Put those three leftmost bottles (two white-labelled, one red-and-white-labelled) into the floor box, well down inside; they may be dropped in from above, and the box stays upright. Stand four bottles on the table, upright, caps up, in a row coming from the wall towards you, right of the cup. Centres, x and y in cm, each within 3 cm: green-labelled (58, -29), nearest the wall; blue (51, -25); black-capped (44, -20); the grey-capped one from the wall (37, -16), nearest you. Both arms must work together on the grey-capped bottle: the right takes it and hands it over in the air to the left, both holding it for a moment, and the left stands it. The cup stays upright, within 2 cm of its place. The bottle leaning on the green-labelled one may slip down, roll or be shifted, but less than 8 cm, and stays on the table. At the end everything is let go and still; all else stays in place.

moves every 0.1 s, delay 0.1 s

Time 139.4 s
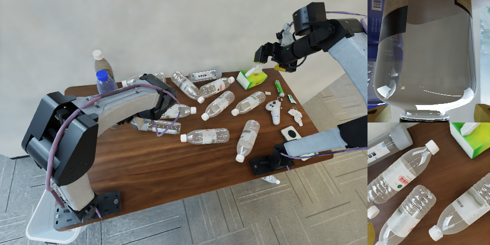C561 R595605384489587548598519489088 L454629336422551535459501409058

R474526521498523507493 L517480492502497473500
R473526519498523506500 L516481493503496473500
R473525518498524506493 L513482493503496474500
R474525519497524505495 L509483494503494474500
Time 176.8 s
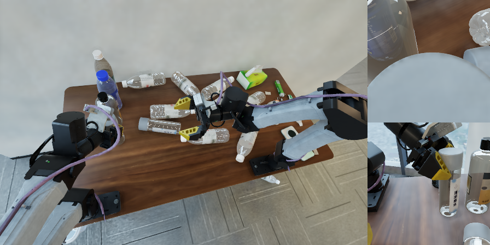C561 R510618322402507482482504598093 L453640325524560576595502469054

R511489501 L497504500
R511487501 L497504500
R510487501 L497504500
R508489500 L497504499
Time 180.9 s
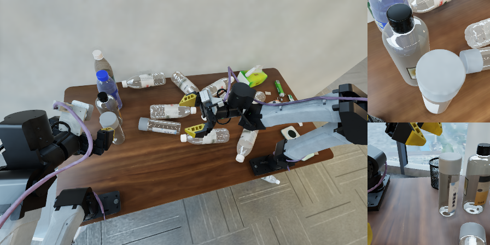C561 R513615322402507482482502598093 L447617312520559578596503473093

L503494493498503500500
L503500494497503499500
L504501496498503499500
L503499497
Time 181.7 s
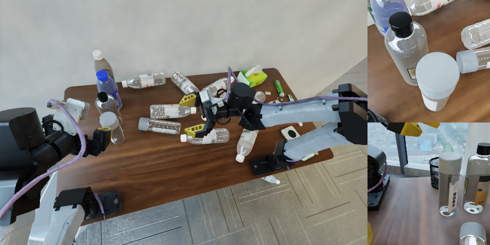C561 R513615322402507482482502598093 L448614311522560577596502471093

hold
hold
hold
hold
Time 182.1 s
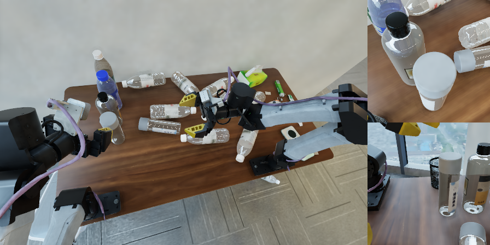C561 R513615322402507482482502598093 L448613310523560576595502470093

hold
hold
hold
hold
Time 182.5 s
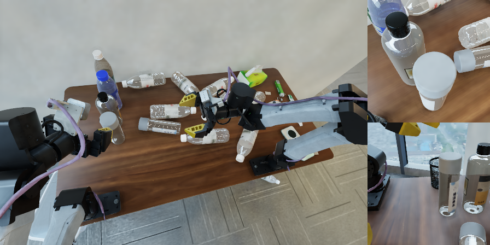C561 R513615323402507482482502598093 L448613310523560576595502470093

hold
hold
hold
hold
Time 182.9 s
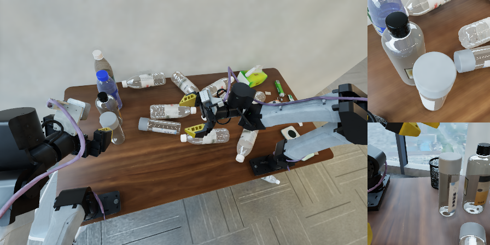C561 R513615323402507482482502598093 L448613310523560576595502470093

hold
hold
hold
hold
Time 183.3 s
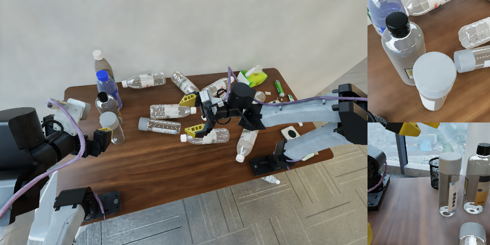C561 R513615323402507482482502598093 L448613310523560576595502470093

done
